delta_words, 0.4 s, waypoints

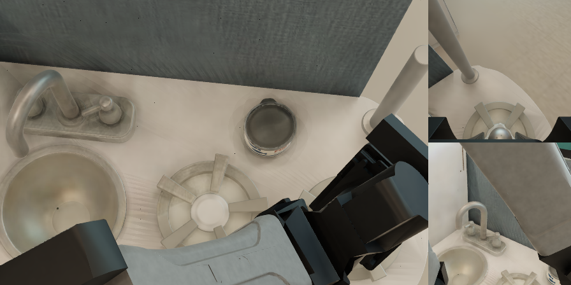R 167 749 167, 51 71 48, 68 1 -73, 39. Camera 823, 0 95 32, 100 0 0

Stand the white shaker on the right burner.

R left 1 down 10 away 2 ccw 1 close 39
